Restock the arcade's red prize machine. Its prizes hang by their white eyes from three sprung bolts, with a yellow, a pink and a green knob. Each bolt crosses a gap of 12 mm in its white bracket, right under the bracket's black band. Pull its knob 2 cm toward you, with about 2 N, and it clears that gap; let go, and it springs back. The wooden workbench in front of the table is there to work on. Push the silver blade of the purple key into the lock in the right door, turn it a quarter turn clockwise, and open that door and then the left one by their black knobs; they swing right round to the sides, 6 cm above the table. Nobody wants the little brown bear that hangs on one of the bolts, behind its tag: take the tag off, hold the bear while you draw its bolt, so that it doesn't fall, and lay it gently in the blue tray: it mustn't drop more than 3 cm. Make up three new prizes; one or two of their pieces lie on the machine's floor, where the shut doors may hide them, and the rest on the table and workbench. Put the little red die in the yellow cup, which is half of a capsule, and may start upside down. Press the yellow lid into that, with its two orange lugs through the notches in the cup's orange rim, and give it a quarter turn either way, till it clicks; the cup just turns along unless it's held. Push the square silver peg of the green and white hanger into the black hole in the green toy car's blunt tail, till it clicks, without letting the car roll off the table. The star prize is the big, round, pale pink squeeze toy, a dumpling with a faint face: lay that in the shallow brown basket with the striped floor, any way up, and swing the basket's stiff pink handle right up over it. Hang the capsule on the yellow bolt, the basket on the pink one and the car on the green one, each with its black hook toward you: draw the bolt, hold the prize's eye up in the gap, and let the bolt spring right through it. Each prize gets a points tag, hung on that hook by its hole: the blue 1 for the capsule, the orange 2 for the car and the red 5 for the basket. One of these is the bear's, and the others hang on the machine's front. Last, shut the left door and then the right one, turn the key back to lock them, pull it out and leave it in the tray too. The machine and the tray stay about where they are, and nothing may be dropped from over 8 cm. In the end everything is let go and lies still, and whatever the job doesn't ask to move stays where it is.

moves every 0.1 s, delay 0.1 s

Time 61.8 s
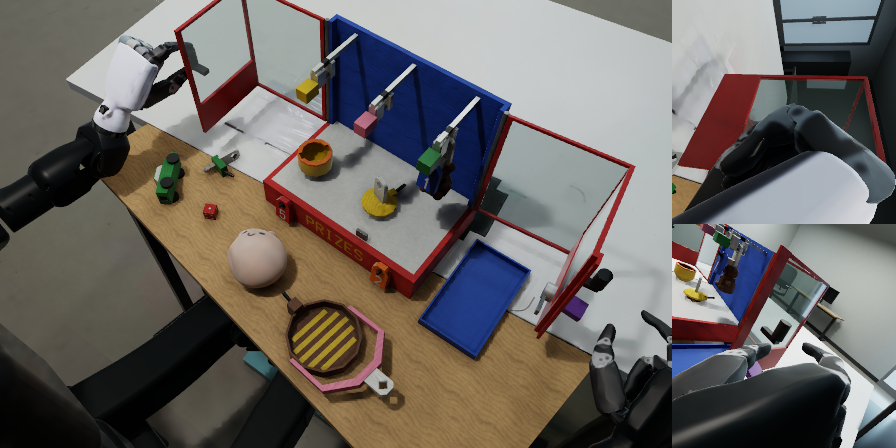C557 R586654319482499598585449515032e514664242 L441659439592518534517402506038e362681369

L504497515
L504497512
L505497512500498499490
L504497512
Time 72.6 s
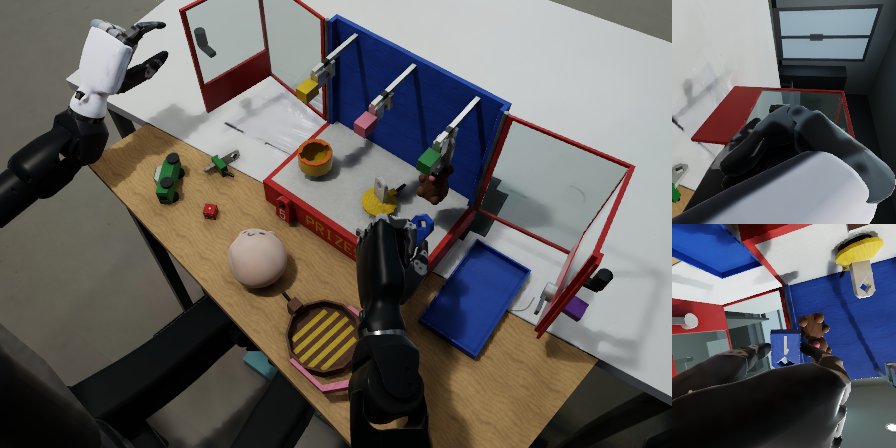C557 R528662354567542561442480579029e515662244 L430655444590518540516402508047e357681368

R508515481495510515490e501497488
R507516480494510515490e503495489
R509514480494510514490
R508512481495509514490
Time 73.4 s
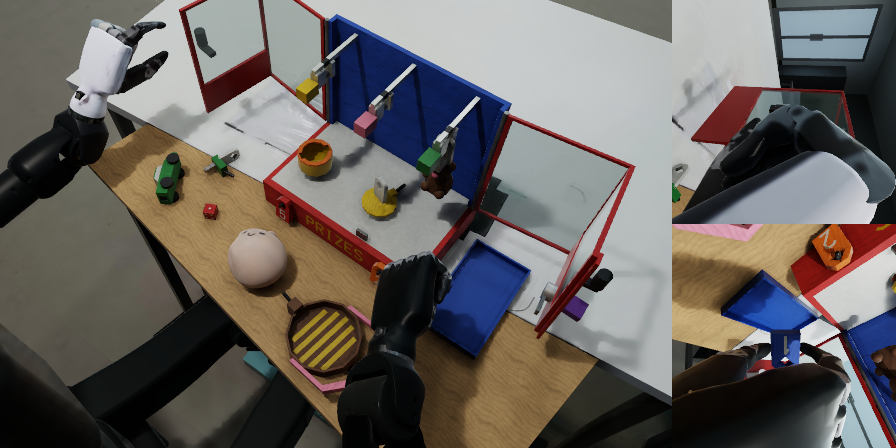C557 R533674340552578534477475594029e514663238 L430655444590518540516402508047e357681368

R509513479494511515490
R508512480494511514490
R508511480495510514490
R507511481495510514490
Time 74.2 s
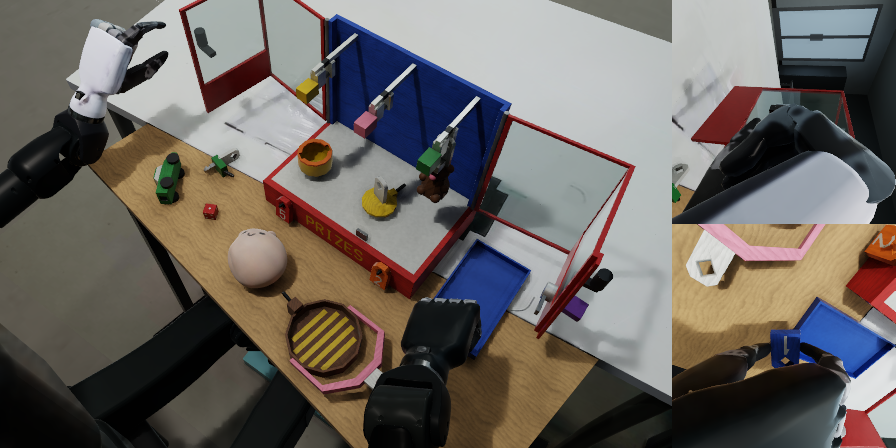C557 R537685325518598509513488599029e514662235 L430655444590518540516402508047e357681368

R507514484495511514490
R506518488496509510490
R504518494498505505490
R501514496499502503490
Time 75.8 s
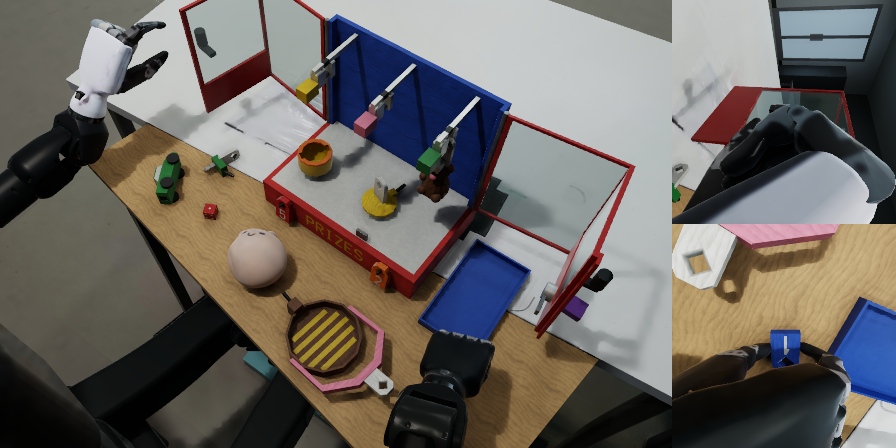C557 R539700320501600502527498596029e510666234 L430655444590518540516402508047e357681368

hold
hold
hold
hold
R501500500499501500524
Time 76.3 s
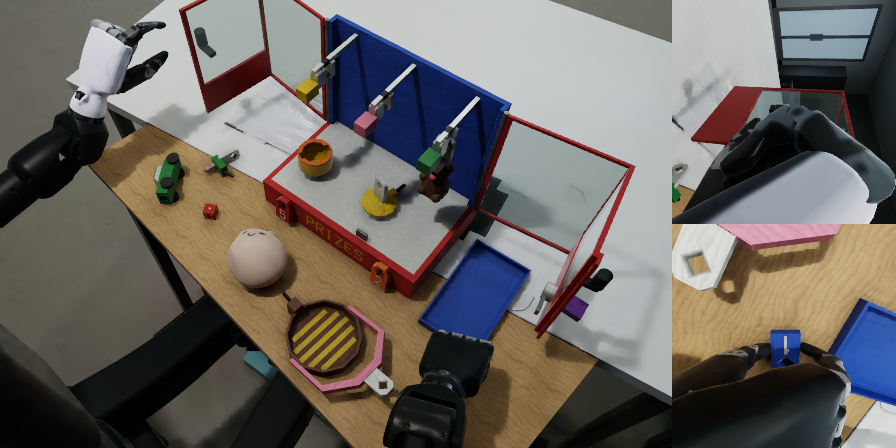C557 R539700320501600502527498596029e510667235 L430655444590518540516402508047e357681368

R500500500499501500524
R500500501500500500514
hold
hold
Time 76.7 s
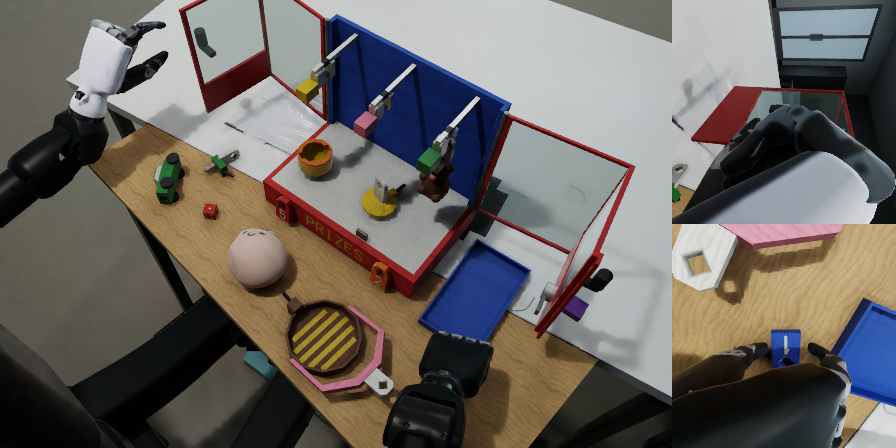C557 R539701319501600500528499596042e510667235 L430655444590518540516402508047e357681368

hold
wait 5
R500485500500500500513 L502499489504501501488
R499470500500500500513 L504498478508501502488
R501465504503501503507 L509498470510501504495
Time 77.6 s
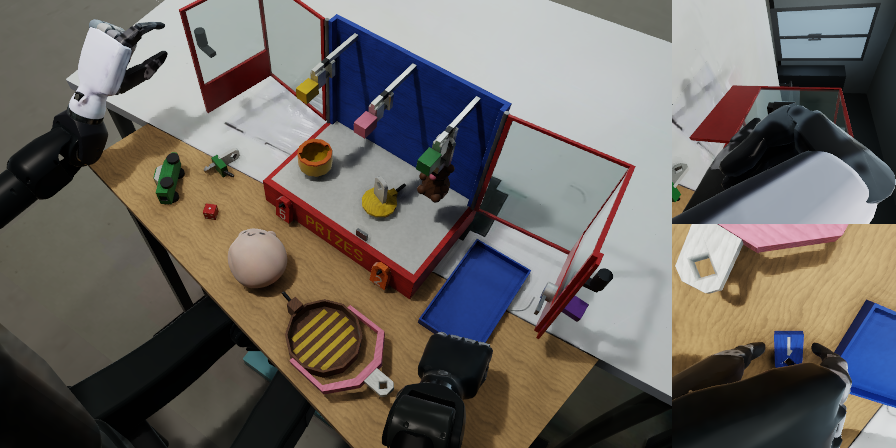C557 R538699318499600499528501596050e510666235 L430653442590517541516401504044e357681368

R504466508506502505500 L514500467511501506500
R504477506505502504500 L512500473508502504500
R503484508506502506500 L516500476507501504500
R501488511507503510500 L522499475509500507500
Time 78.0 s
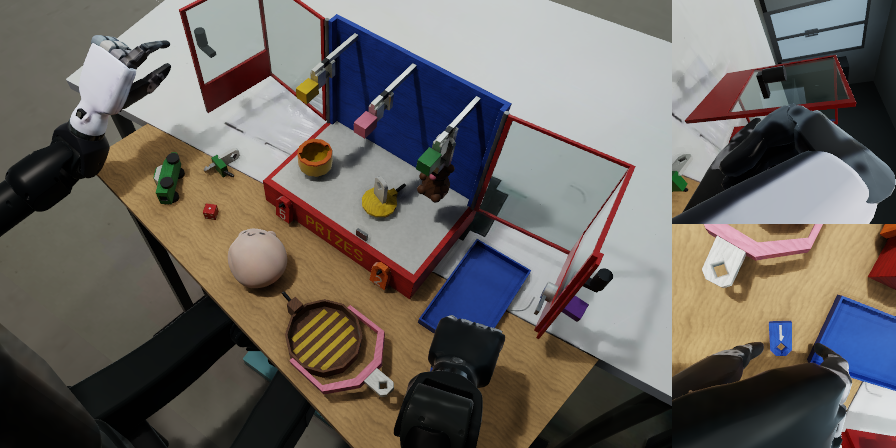C557 R538689321492600506530497595052e513663237 L435652432589517543523403490042e355683365

R503490511506504509500 L523498476507502506500
R503490514507504510500 L524496478507502505500e513507493
R501490517509504512500 L528496479508500506500e518508493
R502490515508504510500 L526496480506501504500
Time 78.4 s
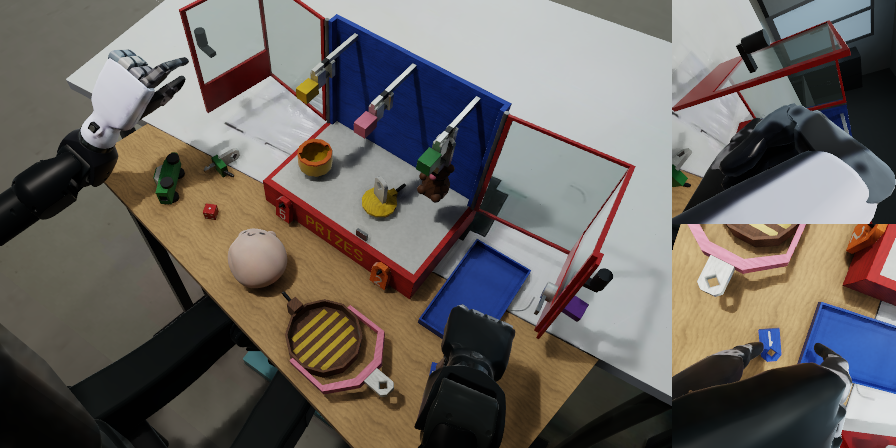C557 R539685325478596515536493593052e514663239 L443653423587522545534408479042e357684363

R501491515507503510500 L527494480507501504500
R501490517508504511500 L530493479508500506500
R502491516508504509500 L528493480507501505500e520505496
R501492517508503510500 L529491480507502504500e523506495
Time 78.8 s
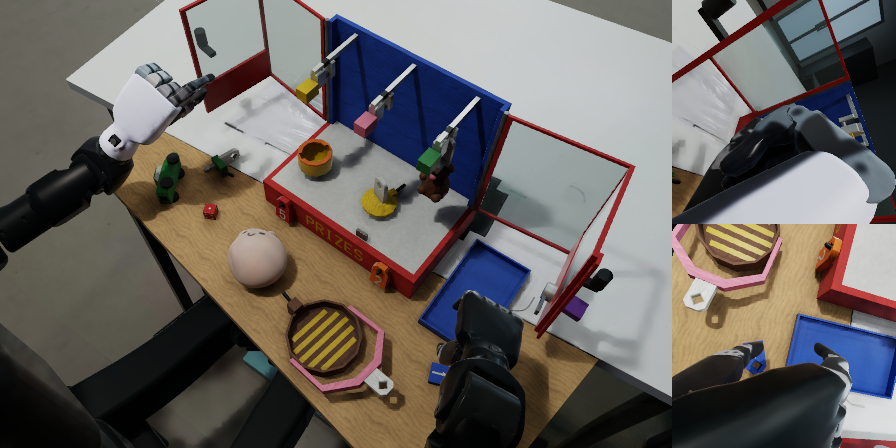C557 R540682330466590527542489590052e513664243 L453652415584525547542415470042e362686362

R500492518508504512500 L531492480507501504500
R501492516507504510500 L529492481507501504500
R500491517508503510500 L529492480507501504500
R500490518509504511500 L531491479508501506500
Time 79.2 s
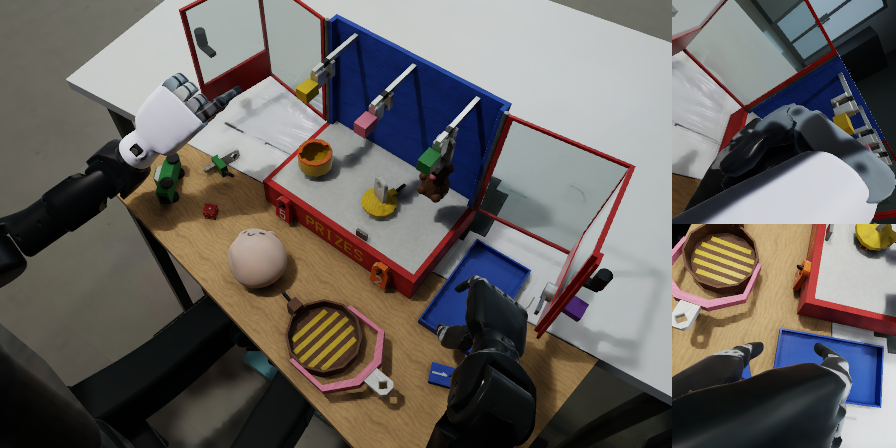C557 R540679336455581537548487587053e512666248 L463651408582527550549422461042e369687361

R501492516507503510500 L529491479507501505500
R501492516507503511500 L529490479508501504500e522500500
R502491517509504512500 L531492478508501505500e524499500
R501492516508504510500 L529492479506501504500
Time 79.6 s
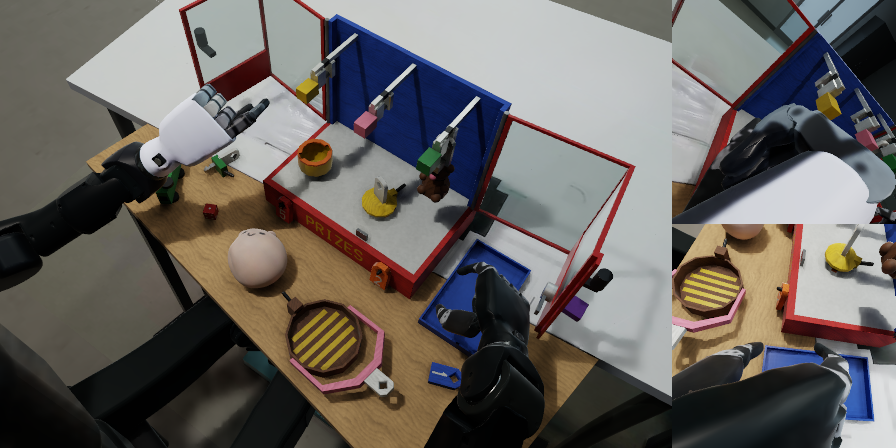C557 R541677342445569548554486583053e511667253 L474650401579529553556432454042e375687362

R500493516507504510500 L529490478507501505500
R501492517508504512500 L532491477508501506500
R501492515507503510500 L529490478508502504500
R502493515507504510500e492504520 L529490478508501505500
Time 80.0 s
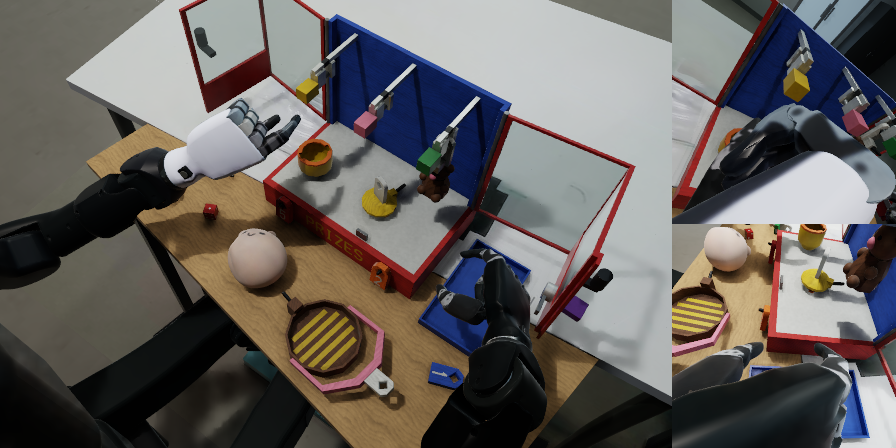C557 R542674347439555557561486578053e509668258 L485648394577530556562442447042e383686363

R502491517508504512500e490505521 L531491478508500506500
R499494517507503511500 L528490478507501505500
R498493517507503511500 L529489477508501505500
R500491517508504512500 L531490476509500506500
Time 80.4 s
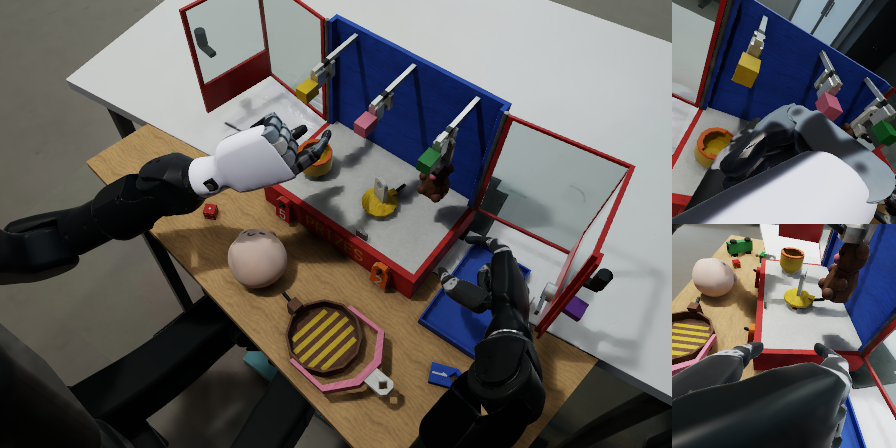C557 R543672353436540565567488573053e506669265 L495647387573532560567454442042e391683364

R501493515507503511500 L529490477508501505500
R501493516507503511500 L529489477508501505500e524482515
R502492517508504512500 L531491477509500507500e526477519
R501492515507503511500 L528489479510501506500
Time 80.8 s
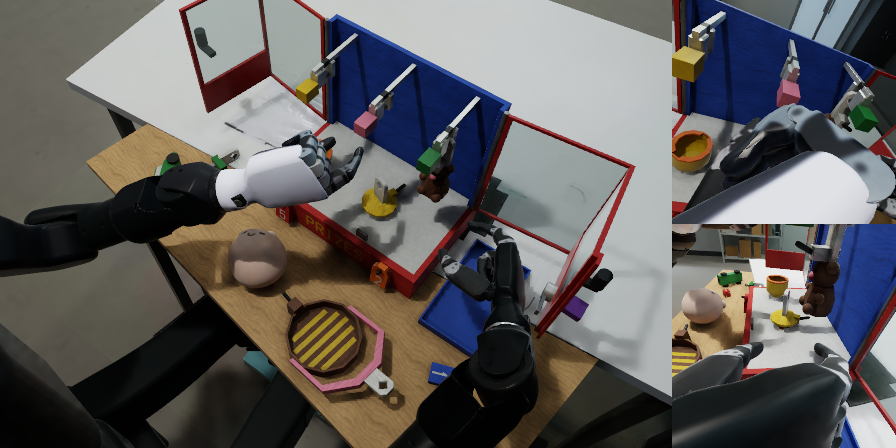C557 R544670358434523572572492569053e504670270 L505646378570532564571466439042e400679366

R500493516508503511500 L527487481510500506500
R501491518509505513500 L531490479511498507500
R499494515507503510500 L526490478508500505500e526472515
R497493517507503511500 L526490480508500506500e526466518
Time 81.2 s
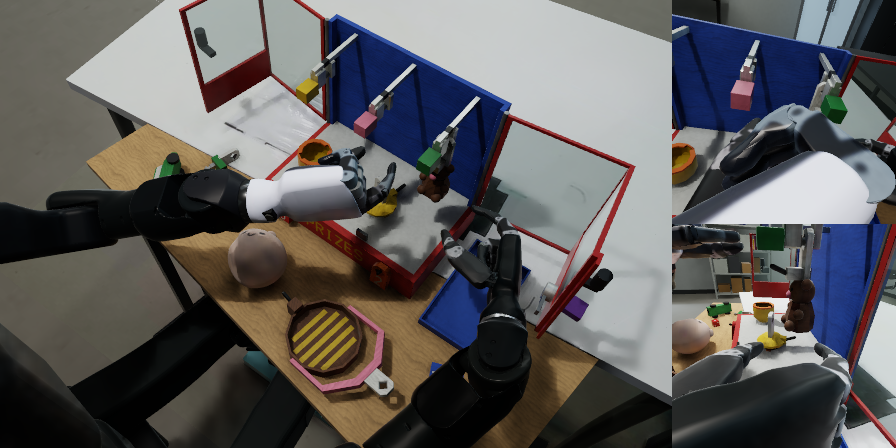C557 R545667363436505577577497564053e502670276 L515645371565531569575482437042e409672369

R499492518509504514500 L526489486513499508500
R497494514507502510500 L519489491510499505500
R493496515504501507500 L517491494506500502500
R492494517504502506500 L517496499505500503500e515473511
